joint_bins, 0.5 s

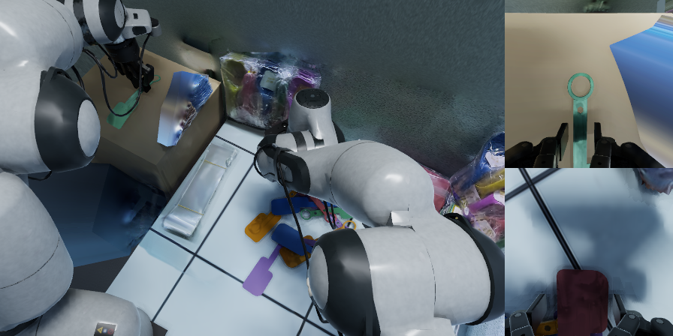R joints 20 38 9 -103 -9 138 -24, 565 54 11, -2 -1 -100, 85 -53 -1, 76. L joints 19 21 10 -103 -9 120 37, 562 533 171, -1 -10 -99, -8 -99 10, 33. Camera 84 -38 954, 43 20 -88, 43 -90 0

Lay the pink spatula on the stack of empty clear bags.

128 131 128 129 128 130 128 214 128 128 128 128 128 128 128 93
